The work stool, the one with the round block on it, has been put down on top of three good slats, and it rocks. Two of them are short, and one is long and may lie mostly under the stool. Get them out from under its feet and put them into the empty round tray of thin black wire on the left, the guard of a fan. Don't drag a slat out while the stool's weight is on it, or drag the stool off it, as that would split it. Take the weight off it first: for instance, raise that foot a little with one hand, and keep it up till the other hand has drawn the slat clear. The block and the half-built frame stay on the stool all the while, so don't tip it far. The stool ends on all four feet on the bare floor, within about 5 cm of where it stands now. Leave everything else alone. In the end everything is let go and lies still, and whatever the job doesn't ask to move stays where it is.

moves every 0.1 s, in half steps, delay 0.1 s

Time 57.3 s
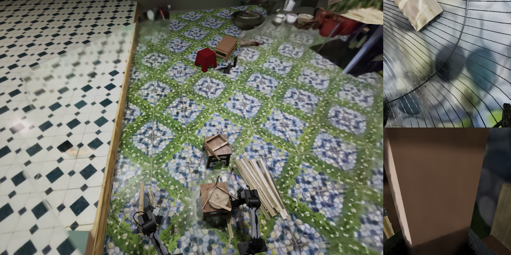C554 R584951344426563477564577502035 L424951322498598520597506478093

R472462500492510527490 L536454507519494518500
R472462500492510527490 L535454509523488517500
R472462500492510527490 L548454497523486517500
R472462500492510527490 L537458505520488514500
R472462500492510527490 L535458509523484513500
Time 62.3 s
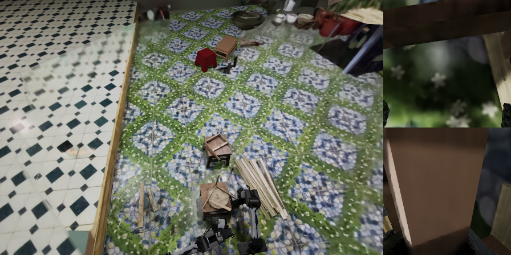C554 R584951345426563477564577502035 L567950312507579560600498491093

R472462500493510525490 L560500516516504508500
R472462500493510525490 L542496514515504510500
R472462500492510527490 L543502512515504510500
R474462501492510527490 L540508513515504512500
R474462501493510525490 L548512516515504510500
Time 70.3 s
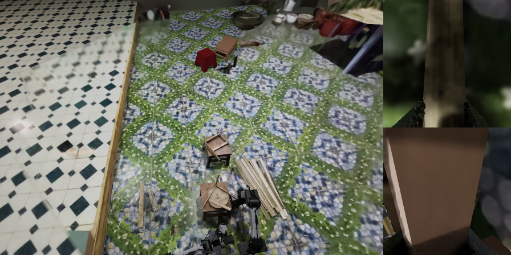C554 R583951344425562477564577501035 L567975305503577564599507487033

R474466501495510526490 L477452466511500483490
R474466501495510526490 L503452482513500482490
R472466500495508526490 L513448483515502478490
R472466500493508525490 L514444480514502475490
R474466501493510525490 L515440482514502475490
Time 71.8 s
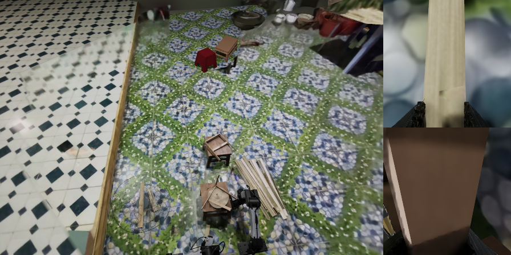C554 R583951344425562477564577501035 L537971281503579561597512480033

R474466501493510525490 L563444513518498470490
R474466501493510525490 L562444512518498470490
R474466501493510525490 L562446512518498470490
R473466503493510525490 L566446516519498471490
R473466503493510525490 L571448520519498471490
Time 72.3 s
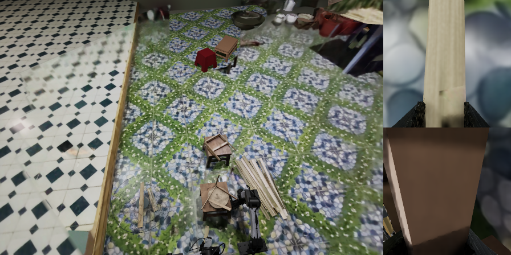C554 R583951344425562477564577501035 L535970279504579561597511479033

R474466501493510525490 L574448524519498473490
R476466502493510525490 L572448525519498473490
R475466504493510525490 L572448525519498473490
R473466503493510525490 L572448525519498473490
R473466503493510525490 L564452524517498477490
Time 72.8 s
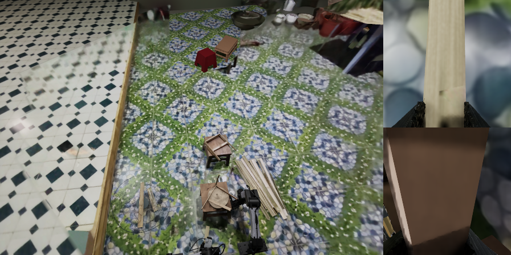C554 R583951344425562477564577501035 L537969279506579561598508480033

R474466501493510525490 L542466518515498482490
R473466503493510525490 L523482513512498492490
R473466503493510525490 L510494508508500496490
R473464503493510525490 L505498504
R475464504493510525490
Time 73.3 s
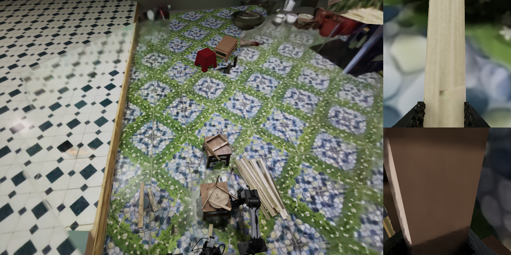C554 R583951344425562477564577501035 L544964282513573567598500481033

R475464504493510525490 L496504500
R473464503493510525490 L496506499
R473464503493510525490 L496506499
R474464501493510525490 L496506499
R475466504493510525490 L494506498
R473466503493510525490 L494506498
R473464503493510525490 L494506500
R473464503495510526490 L494506498
R475464504495510526490 L494506498
R473464503495510526490 L494506498
R473464503495510526490 L494506500
R474466501495510526490 L494506498
R473466503495510526490 L494506498
R474466501495508526490 L481490493492492504490
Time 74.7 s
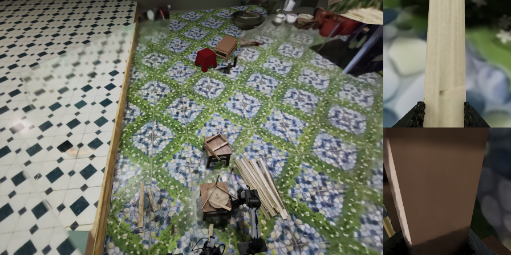C554 R583951344425562477564577501035 L544963282514572568598500481033

R473466503495508526490 L470474489490484505490
R473464503495510526490 L452450484483474504490
R473466503493510525490 L446426480480464503490
R474466501493510525490 L458428482481466499490
R475464504495510526490 L448434485480464501490
R473464503495510526490 L428442486479462505490
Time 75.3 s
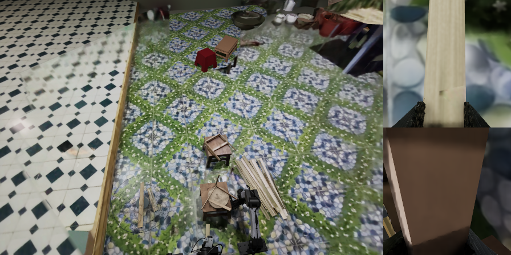C554 R583951344425562477564577501035 L539955280504577563600500493033

R473466503495510526490 L416442485479464509490
R473464503495508526490 L407442497480462507490
R475464504495510526490 L404444505483462506490
R473464503495510526490 L398446509483462506490
R473466503495510526490 L422460503487472506490
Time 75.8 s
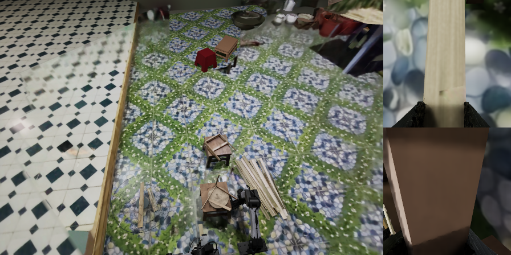C554 R583951344425562477564577501035 L525945280491583555599503512033

R473466503495508526490 L425466506488476504490
R473464503495510526490 L421468511490478505490
R473464503493510525490 L407464521490474503490
R473464503495510526490 L430470516493480502490
R475466504495510524490 L438474517494486500490
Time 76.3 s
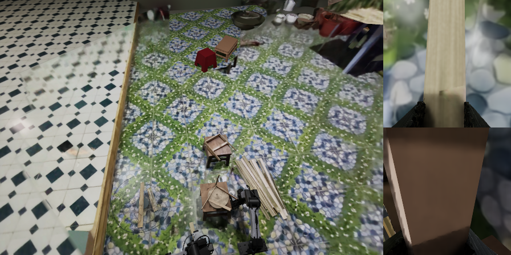C554 R583951344425562477564577501035 L510940284480585549596506528033

R476468502495508524490 L440478522494490500490
R475468504495508524490 L427478530494488498490
R477468504495508524490 L445480526496492499490
R477472504495508524490 L451484529497496497490
R479474505495508524490 L453486534500498496490
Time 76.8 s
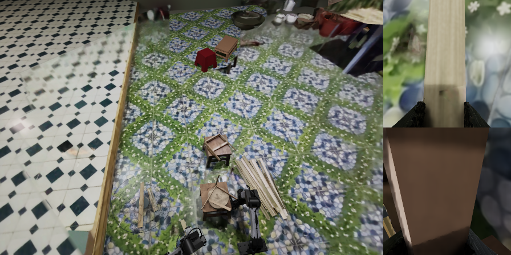C554 R583951344425562477564577501035 L495937289474585545592509537033

R480476503495508524490 L439486543500496494490
R479476505495506524490 L455488534502496494490
R482482504498506523490 L461490537502502494490
R483486504498506523490 L462490544505504493490
R485490505498504523490 L447490555505500493490
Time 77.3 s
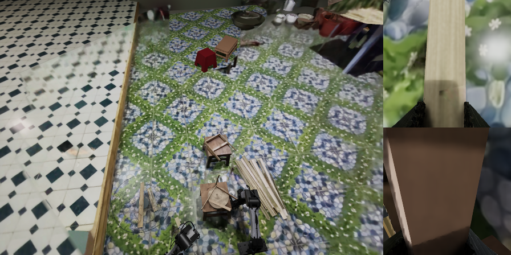C554 R583951344425562477564577501035 L483937295471585543590510542033

R485490505498504523490 L460490543505502493490
R488494504499504521490 L463494542505506493490
R486496503499504521490 L460496545507508494490
R489498502499504519490 L445498554507504494490
R489496502499504519490 L457500540504504495490
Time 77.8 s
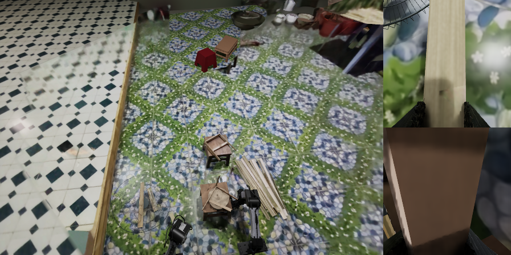C554 R584952345425562477563578503035 L471936303470585544588508546033

R489498502497504518490 L462500539504508495490
R489502502497504518490 L460500545504508495490
R491506501497504518490 L444502552506504496490
R489502500496506518490 L460500545506504496490
R487500500494506517490 L465498553508508495490
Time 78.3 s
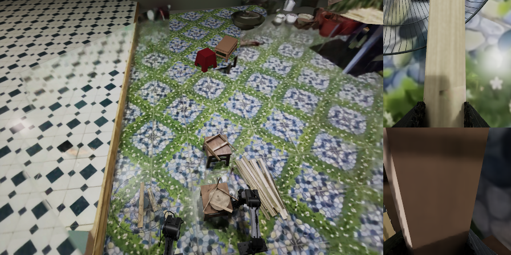C554 R585954345425562478562578507035 L458937310467584542586508550033

R490502498494506515490 L461498558509508493490
R492506499494506515490 L446500565511506493490
R492506499494506515490 L457498552510504495490
R493510497495504513490 L461498552508508495490
R494512498496504511490 L456498554508510495490
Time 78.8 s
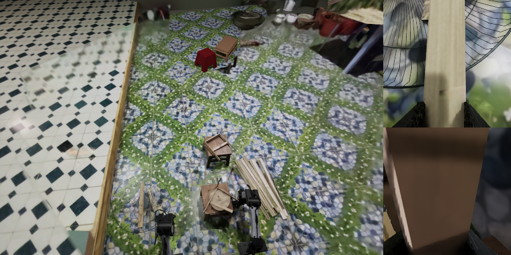C554 R586955345424561478561579508035 L447938317466583544585507551033

R495514496496504511490 L443500562509508493490
R494512498496504511490 L453500546508506495490
R497514497496502509490 L459502542507510494490
R497516497497502507490 L455506541505512493490
R497518497499502508490 L442506551507514494490
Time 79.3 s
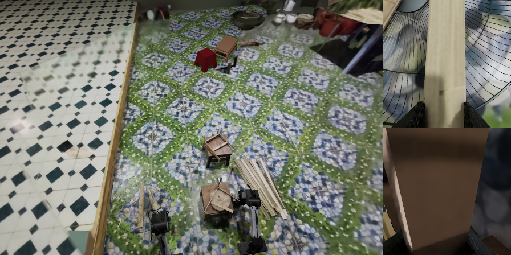C554 R586956345423560478560580508035 L435938325467582546586506551033

R497516497499502508490 L453504540507510494490
R499518497500502506490 L457506535505514493490
R500520496500502506490 L456510533503516493490
R500520496 L441510542503516493490
R500520496 L453506534505512493490
